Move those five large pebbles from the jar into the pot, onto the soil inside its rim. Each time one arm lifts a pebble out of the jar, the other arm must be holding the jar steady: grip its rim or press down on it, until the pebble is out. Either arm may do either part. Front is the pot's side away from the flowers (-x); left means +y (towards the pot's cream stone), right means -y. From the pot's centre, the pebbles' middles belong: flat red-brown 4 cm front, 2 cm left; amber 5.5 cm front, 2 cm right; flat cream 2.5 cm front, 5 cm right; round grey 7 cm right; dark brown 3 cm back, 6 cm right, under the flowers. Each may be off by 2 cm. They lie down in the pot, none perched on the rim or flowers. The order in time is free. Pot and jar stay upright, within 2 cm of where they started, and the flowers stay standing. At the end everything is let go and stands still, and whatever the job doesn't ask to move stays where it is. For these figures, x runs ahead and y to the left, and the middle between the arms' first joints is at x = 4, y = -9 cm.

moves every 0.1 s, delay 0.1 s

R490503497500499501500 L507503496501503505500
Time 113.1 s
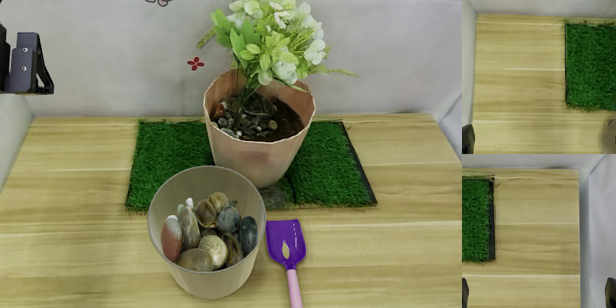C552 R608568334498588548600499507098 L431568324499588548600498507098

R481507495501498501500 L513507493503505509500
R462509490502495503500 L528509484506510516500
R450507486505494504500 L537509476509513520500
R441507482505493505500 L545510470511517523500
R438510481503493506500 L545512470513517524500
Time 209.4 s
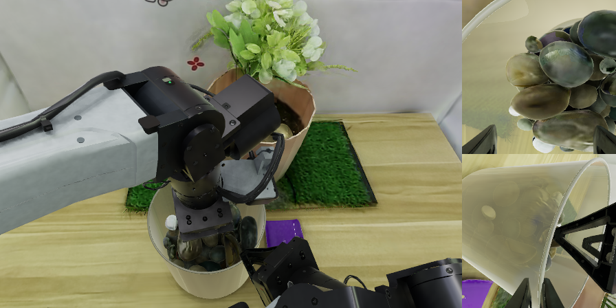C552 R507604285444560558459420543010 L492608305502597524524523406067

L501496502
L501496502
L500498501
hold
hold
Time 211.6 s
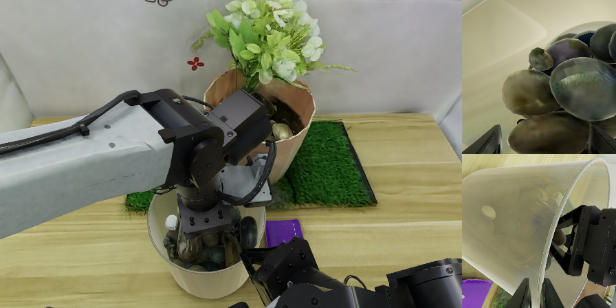C552 R507604285444560558459420543010 L492617309503597524524522406060

hold
L501500499500500500495
L501500499500500500495
L501500499500500500490
L500500500500500500490
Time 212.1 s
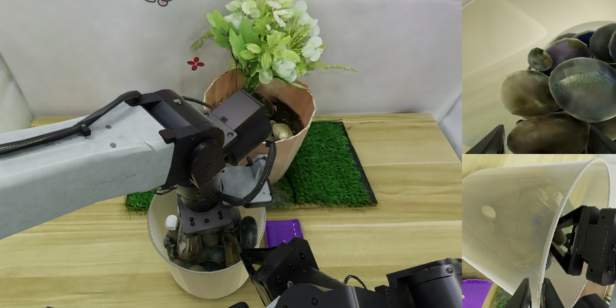C552 R507604285444560558459420543010 L492617309503597524524522405052

L500500500500500500490
L500500500500500500490
L500500500500500500495
L500500500500500500495
L500500500500500500495
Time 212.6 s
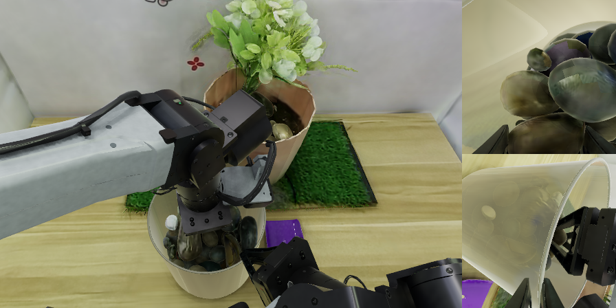C552 R507604285444560558459420543010 L492617309503597524524522405050

L500500500500500500505
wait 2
L502486499502500499500
L504473497503499497500
L501460497504499498500
L502449499506500498500
L510442503512509502500
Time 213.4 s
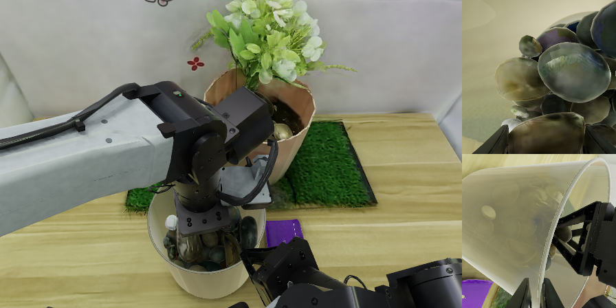C552 R507604285444560558459420543010 L491613307501598521523520405050

L516440505517518508500
L525437511522526512500
L529436517524530515500
L533441527524532517500
L534445534524534519500
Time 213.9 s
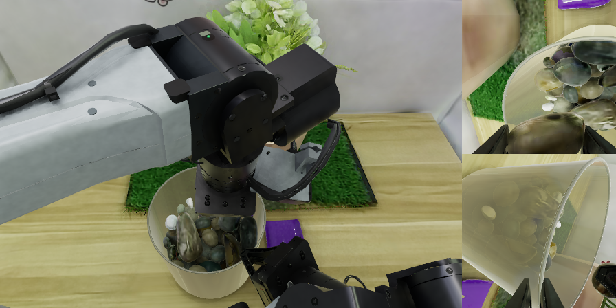C552 R507604285444560558459420543010 L501592308499593538493537408050

L535458549521533521500
L533468560518532525500
L530483562513529526500
L525493561509526525500
L519496553507521520500
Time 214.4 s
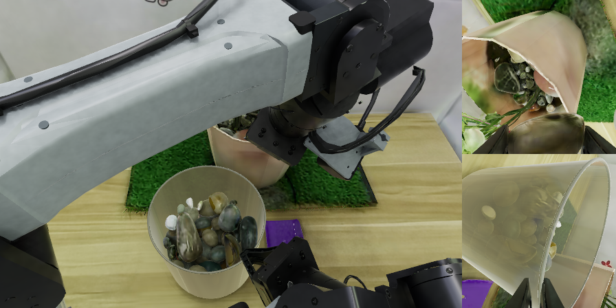C552 R507604285444560558459420543010 L520584329496584555444543429050

L516495547505518516500
L511492536504513511500
L506492528504510509500
L500491516503506506500
L497489509503503504500
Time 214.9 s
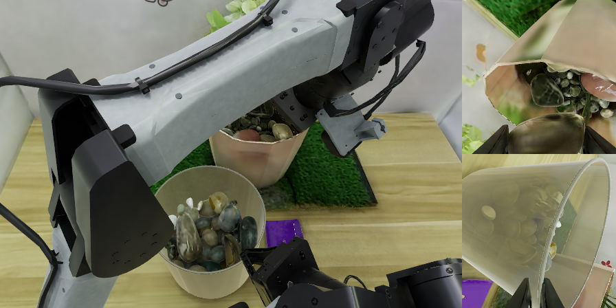C552 R507604285444560558459420543010 L526587342494583556428535441050

L495488506503501502500
L495488506504500501500
L495489506504499500500
L495489506503499500500
L495489505503499500500
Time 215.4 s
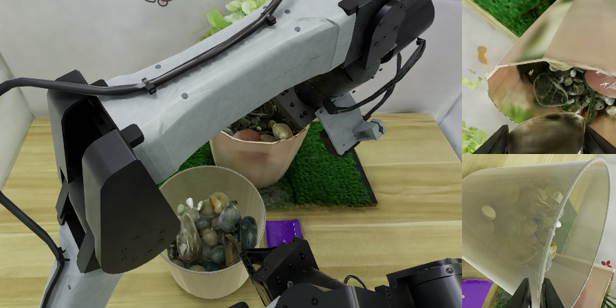C552 R507604285444560558459420543010 L526586343494582557425534443050

L496492504
L498497501
hold
hold
hold
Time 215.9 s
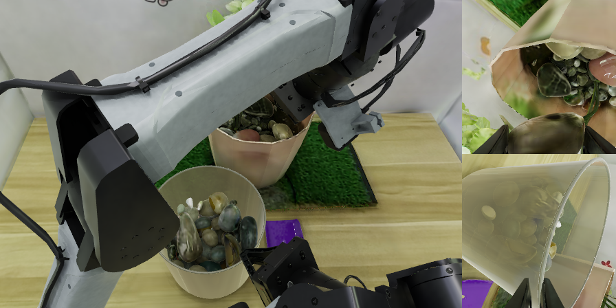C552 R507604285444560558459420543010 L525584344493581558426535443050

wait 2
L501502505502501497500
L503505510505501495500
L501515513504502495500
L498518513502502497500
L496518511501502497500
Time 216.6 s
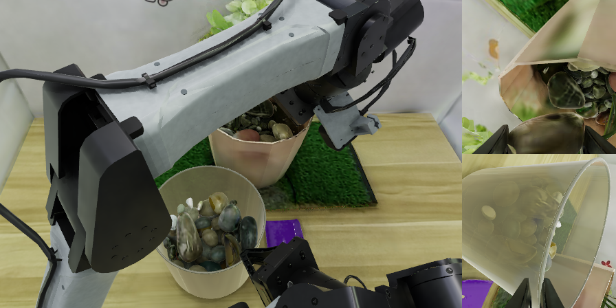C552 R507604285444560558459420543010 L527590349497578562427541445050

L497520509
L497526506498501499500
L498529506497501500500
L499526506
L499526506498500500500
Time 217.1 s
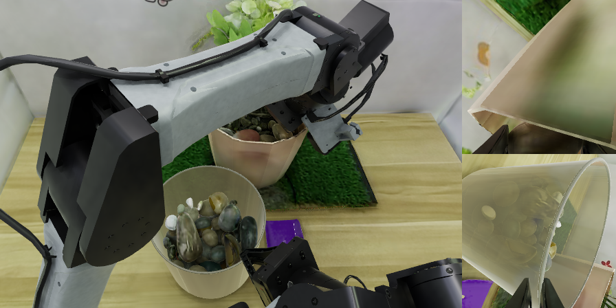C552 R507604285444560558459420543010 L526599355497577564427542445050

L499524506
L500523506498500501500
L499521506
L499519505499500500500
L499517502
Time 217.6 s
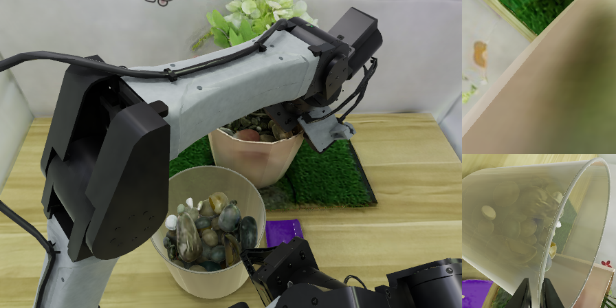C552 R507604285444560558459420543010 L526602358497576565429544445050

L498515500
L498513499
L498512500
L498512500498500501514
L498512500498500501510
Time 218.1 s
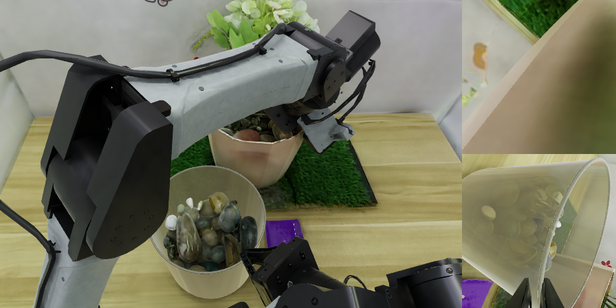C552 R507604285444560558459420543010 L526604359498576565429544446055

L498511499
L498511499
L498510499
L498509499
L498509499
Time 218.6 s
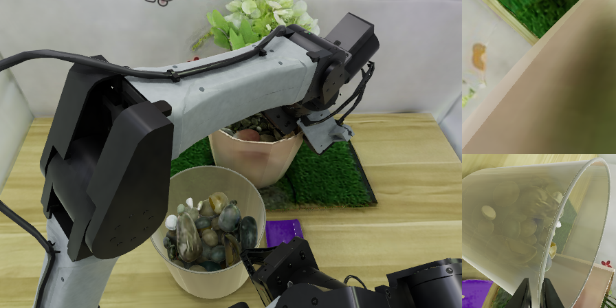C552 R507604285444560558459420543010 L526604359498576565429545446060

L498509499
L498509499
L498509499
L498509499
L498509499
L498509499
L498509499
L498509499
L498509499
L498509499
L498509499
L498509499
L501488493500500499500
L504467487502501497500
L503461484502501498500
L504453485504501496500
L505449483505501495500
L504447480504501496500
L504443477504501496500
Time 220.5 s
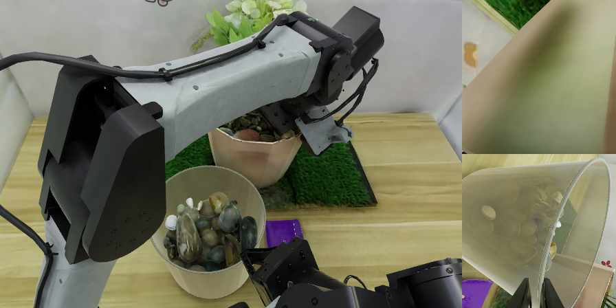C552 R507604285444560558459420543010 L524599354493579561426537444060

L503441475504501495500
L506445474502501496500
L509449474501500496500
L508455473503492488500
L505472471503485483500
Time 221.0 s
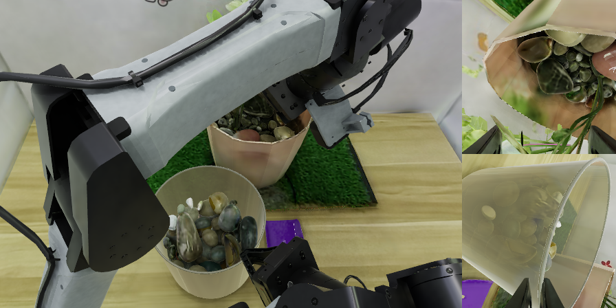C552 R507604285444560558459420543010 L524582345494579561426537444060

L501487466499477479500
L497488461497472474500
L494486460497468470500
L492485460496466468500
L492487461495465467500
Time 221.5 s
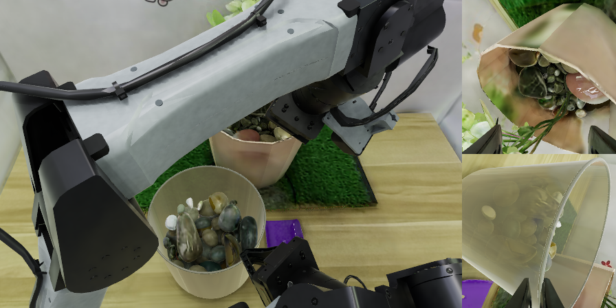C552 R507604285444560558459420543010 L523584334493582556457548424060

L493490463494465466500
L491493466493464467500
L490494469493464466500
L488495472493463467500
L485496474492463468500
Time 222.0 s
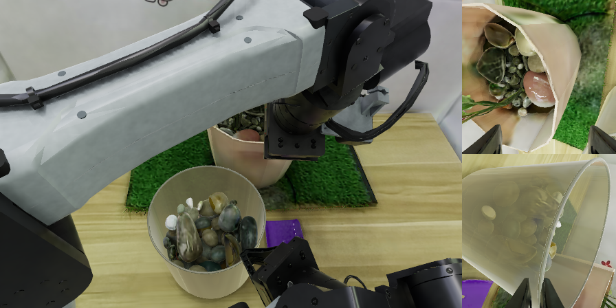C552 R507604285444560558459420543010 L517586324498587549511548413060

L486497474491463468495
L486498475490464469495
L486499476489464470494
L487500476489464471500
L487502477488464471500
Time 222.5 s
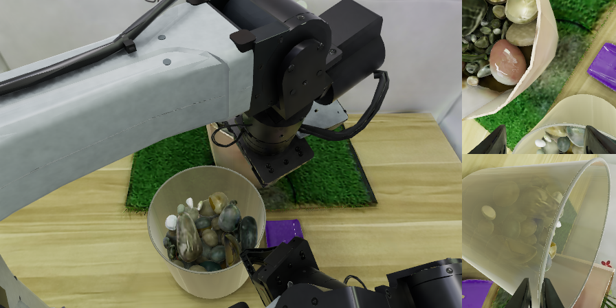C552 R507604285444560558459420543010 L510589316506591540560529425052

L487503477487464472500
L487503479486464472500
L488503479486464472500
L488504479485465473500
L488505479484466473500
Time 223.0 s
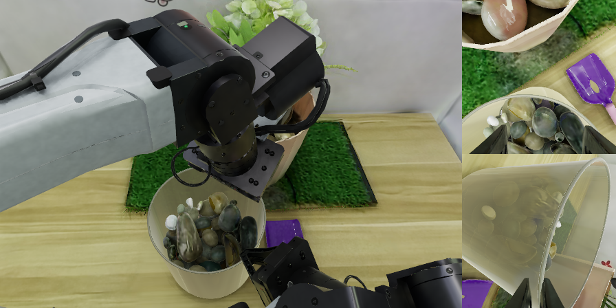C552 R507604285444560558459420543010 L503595310517593533591497459052

L489506480484466473500
L489507480484466474500
L488507480485469477500
L488507481486472479500
L494510486488479483500
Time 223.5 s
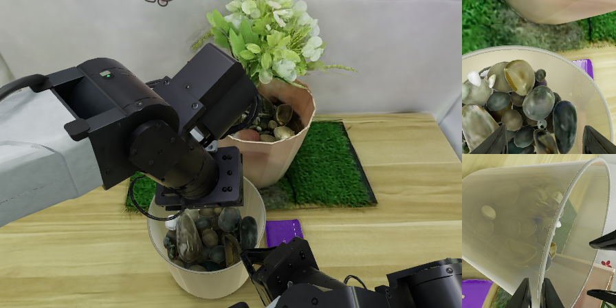C552 R507604285444560558459420543010 L497600306529592528596471498052

L499512491491484487500
L506516495493491492500
L509518497495496496500
L508510497496499497500
L505504496497500498500
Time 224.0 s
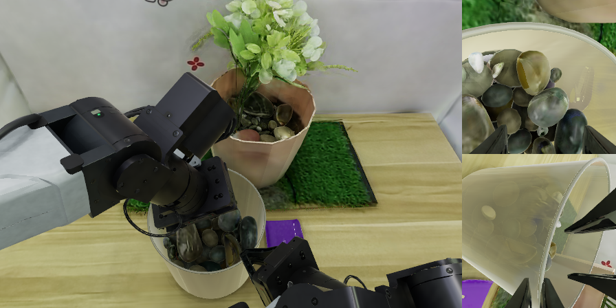C552 R507604285444560558459420543010 L496609305533591526591462517052

L504498495498500497500
L504496496
L504496496
L504496496
L503496497
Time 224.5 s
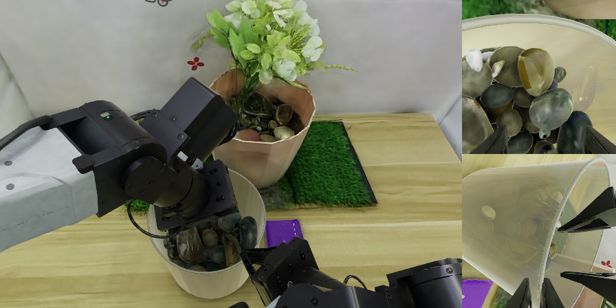C552 R507604285444560558459420543010 L497609305533591525591462518052

L502496497
L502496498
L501496499
L500497500
hold
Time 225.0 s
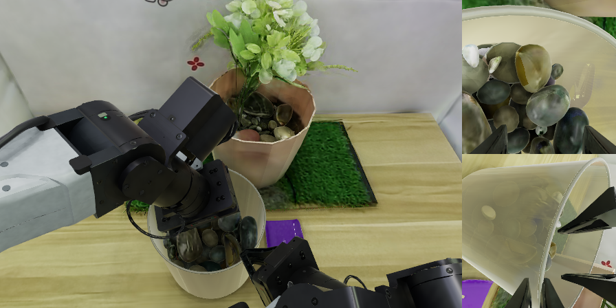C552 R507604285444560558459420543010 L497609304535591524590460519052

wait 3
L505508503501500501495
L510516506501500501495
L511524507500500501495
L505532502497500503500
L502528500497499504500
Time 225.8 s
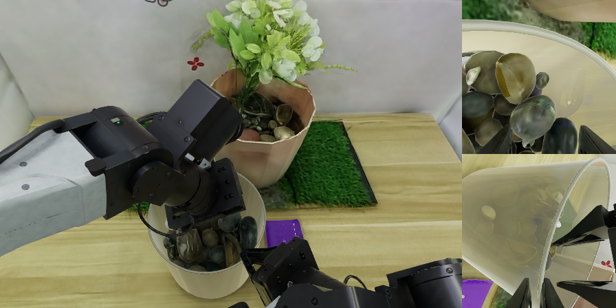C552 R507604285444559558459420543010 L501611306538589526589457517046

L502523500498500503500
L501516500
L499514499498500503500
L498511499499500503500
L498510499
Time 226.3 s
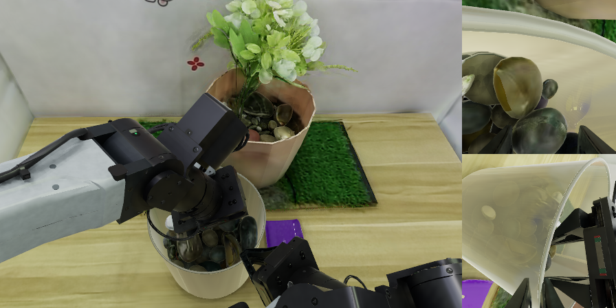C552 R507604285444559558459420543010 L502615307537589525589458518046

L498510499
L499510499
L498508499
L498505500
L499502501
hold
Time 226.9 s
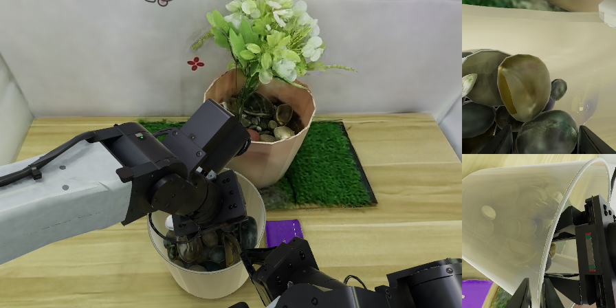C552 R507604285444559558459420543010 L501618306535590524590460518046

L499501501500499500495
L499500500500499500495
L500500500500499500490
L499500500500500500490
L499500500500500500490
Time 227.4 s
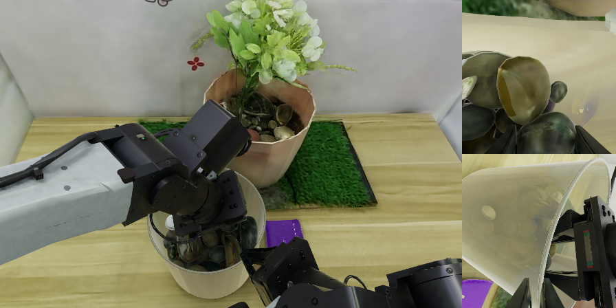C552 R507604285444559558459420543010 L501618307535590525590460518039

L499500500500500500495
L499500500500500500495
L499500500500500500495
L499500500500500500505
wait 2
L499487500501500499500
L498474501502500498500
L496462499502501498500
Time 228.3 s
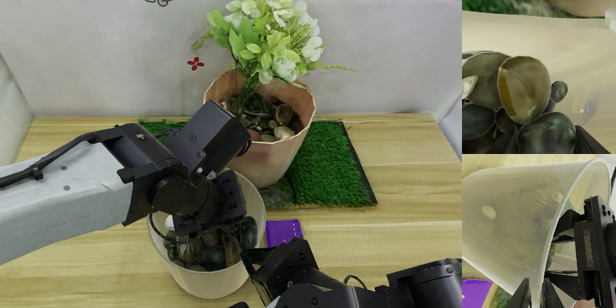C552 R507604285444559558459420543010 L501618306534591524590461519039

L497451500504503497500
L501451505507511499500
L503457508509520502500
L504463510512529506500
L503466511514535510500
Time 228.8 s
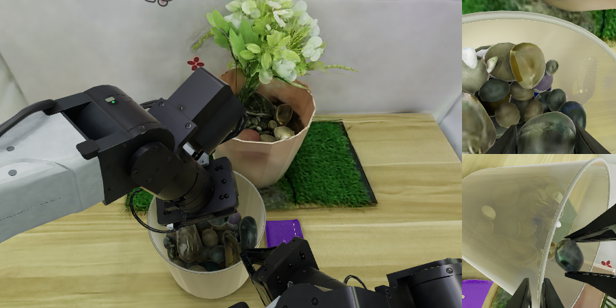C552 R507604285444559558459420543010 L497605304531593522594467505039

L505467510515539511500
L507465511516541512500
L509465512516542512500
L512466513516543512500
L512468514516543512500
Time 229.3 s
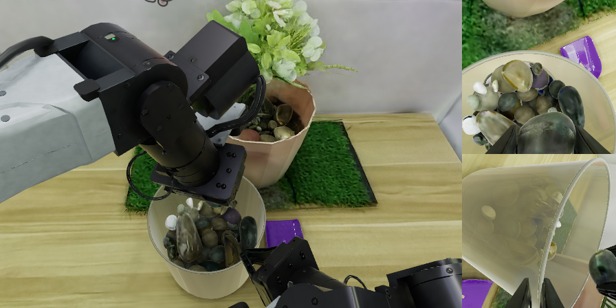C552 R507604285444559558459420543010 L498596306526594520591483461039

L513469514517544512500
L513471516517543512500
L514471517516543512500
L514474518516543512500
L515475519516543512500
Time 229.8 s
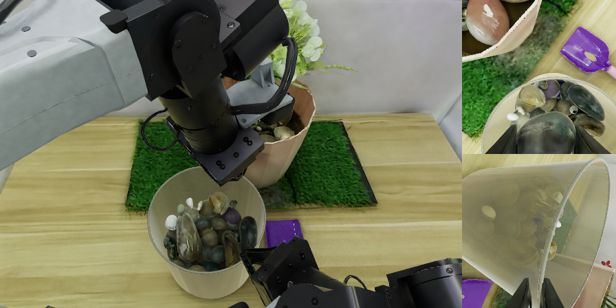C552 R507604285444559558459420543010 L502587313521595523556508418039

L516478520516543512500
L516480521515543512500
L515485523514542513500
L512487526514541514500
L512490527513541514500
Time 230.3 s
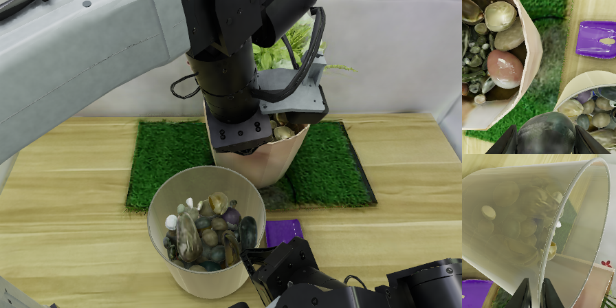C552 R507604285444559558459420543010 L506583320519594527512525404039

L513491526512542515500
L513493526511540515500
L514495527511539516500
L515497523510536514500
L516498520509534513500
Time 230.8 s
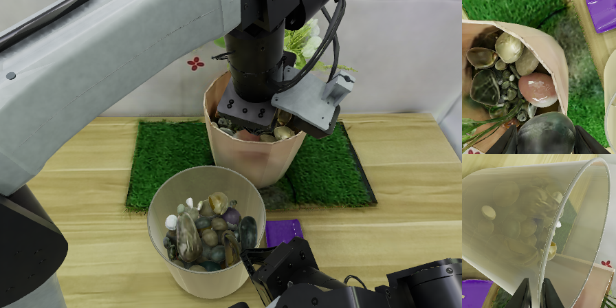C552 R507604285444559558459420543010 L512583329515594530460533414039

L515498515508531512500
L515498514508529511500
L513498513507526510500
L513499511506523510500
L512500509505521509500
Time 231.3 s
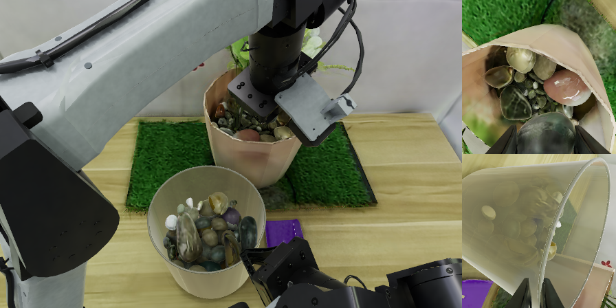C552 R507604285444559558459420543010 L516586336510594533427529438039

L511500509505519508500
L509500507504516506500
L509499506504513504500
L508496504503509502500
L508495503502506500500
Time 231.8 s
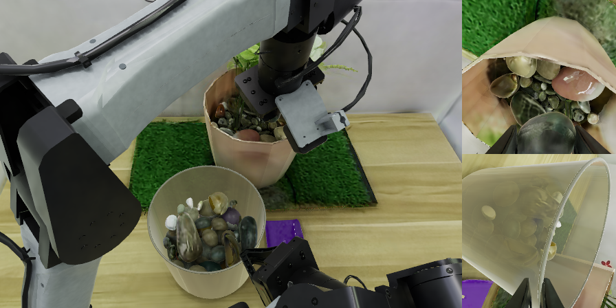C552 R507604285444559558459420543010 L518588338507594533415523453039

L508495503502504499500
L507494502502503498500
L507494502502502498500
L507494502502502498500
L506495502
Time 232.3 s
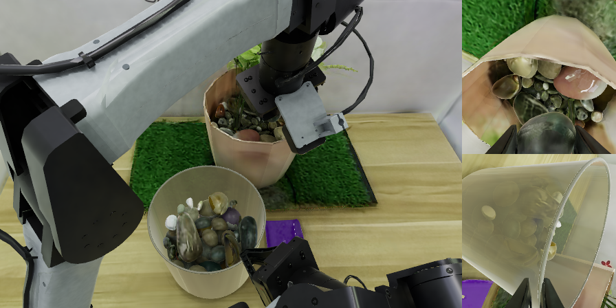C552 R507604285444559558459420543010 L518588339507594534414523455039

L504497501
L503499501
L502499500
hold
hold
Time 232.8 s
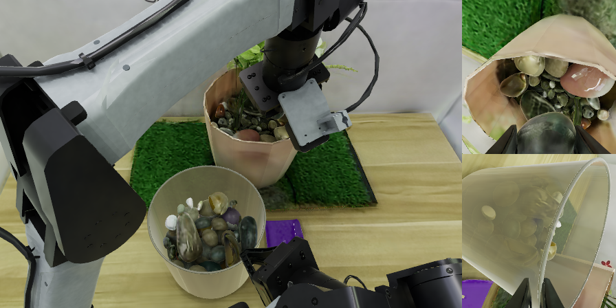C552 R507604285444559558459420543010 L519587339509593535413524456039

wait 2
L504501506502498493500
L508502513505496486500
L506512511503496486500
L502514506501496487500
L500513505500496488500
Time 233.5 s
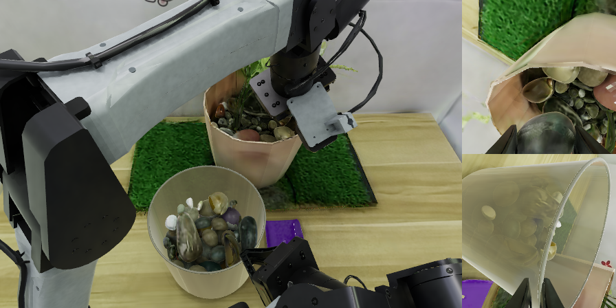C552 R507604285444559558459420543010 L526591345519589542417538458039

L498514504499496489500
L497513503499497490500
L496510502498497491500
L497511502498497493500
L499512502498498494500
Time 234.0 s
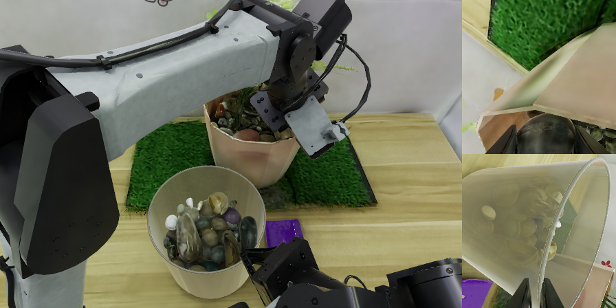C552 R507604285444559558459420543010 L529600349528585545423548458039

L500513502498498496500
L499516502497498497500
L500515503497498497500
L500517502497499498500
L497516500496499499500
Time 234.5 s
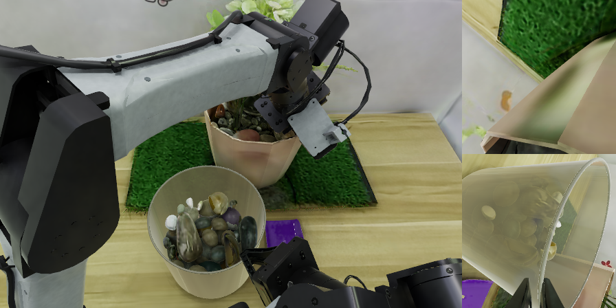C552 R507604285444559558459420543010 L532602352532582548426553459039

L496515498496499499500
L496515497495499500500
L496514497495499500500
L496513497495499500514
L496513497495499500510
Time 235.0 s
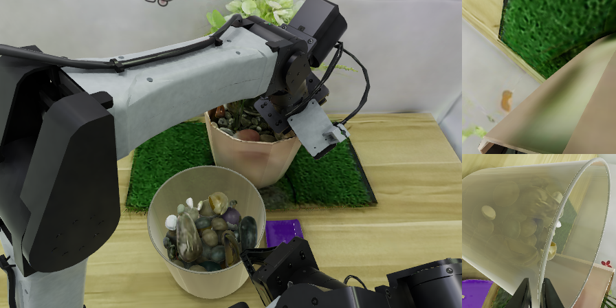C552 R507604285444559558459420543010 L532603352532581548426554459041

L497512497496499500505
L500508496497500499500
L500507497
L500504497
L501502498
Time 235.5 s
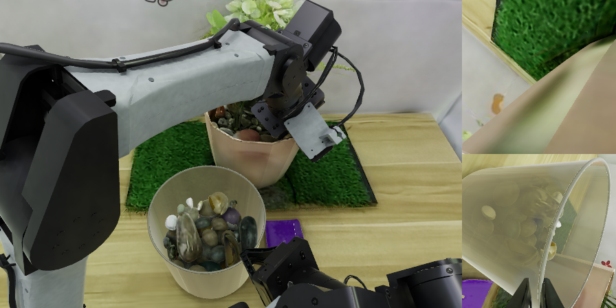C552 R507604285444559558459420543010 L531606352532583546427553456049

L500502499
hold
hold
R500500500500500500529 L500483494502502502500
R500500500500500500529 L499465489505503503500
R497496500501500501515 L494458488505503505500
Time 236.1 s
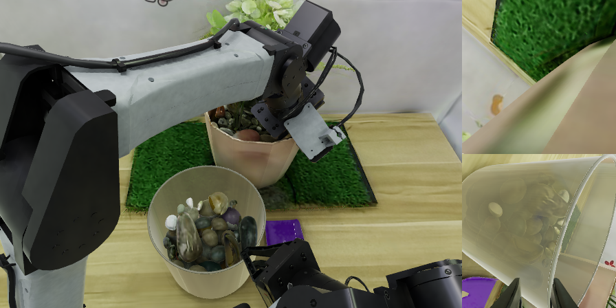C552 R509607285447562558456422544038 L530605350531584544426551456049

R493489500501500504500 L492454487506503505500
R494489501501500504500 L490451487506502506500
R494489501501500503500 L490450484505503507500
R496476496502500506500 L489453485505503509500
R499463491502501509500 L485459488504503512500
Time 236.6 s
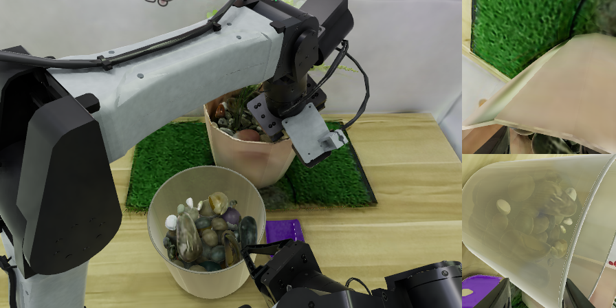C552 R509607285447562558456422544038 L526599341521591536418536456049

R504458489502501508500 L482454492506502514500
R507456490501502508500 L483449496509501514500
R509454492501503507500 L475456495518494510500
R509452493501503507500 L464464492527487506500
R507447493501502508500 L438473497519480504500
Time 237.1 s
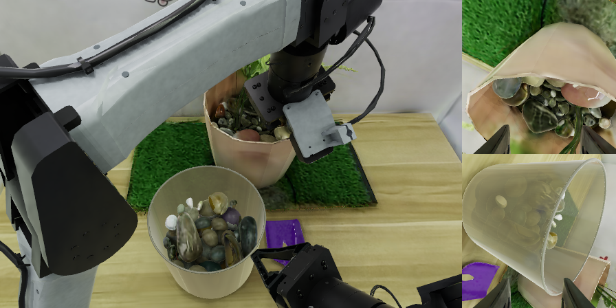C552 R513597280447562558455422542038 L519590335506591540413525458049

R506444494500502509500 L417470507511476502500
R502460498500501506500 L420467525505478497500
R499477502500501503500 L428470533502482496500
R499488503 L447479530499489496500
R499490502 L460482526498494496500
